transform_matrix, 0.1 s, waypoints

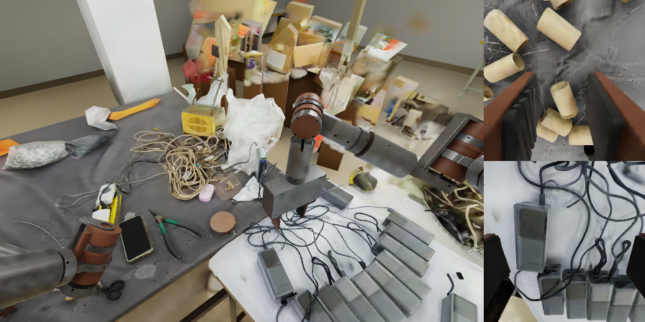R 520 -125 178, -1 0 -100, 44 -90 0, 72. L 373 629 19, 1 1 -100, -36 -93 -1, 27. Base. Camera 152 0 691, 76 -1 -65, -2 -100 -1
right matrix: 0.900 0.436 -0.005 0.520 0.436 -0.900 -0.001 -0.125 -0.005 -0.001 -1.000 0.178; gripper: 0.072
left matrix: 0.933 -0.361 0.005 0.373 -0.361 -0.933 0.007 0.629 0.003 -0.008 -1.000 0.019; gripper: 0.027
base: 0.000 0.000 0.000

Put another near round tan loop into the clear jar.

right matrix: 0.900 0.436 0.001 0.520 0.436 -0.900 0.005 -0.124 0.003 -0.004 -1.000 0.178
left matrix: 0.932 -0.363 0.008 0.373 -0.363 -0.932 0.002 0.628 0.006 -0.005 -1.000 0.017
base: 0.000 0.000 -0.001
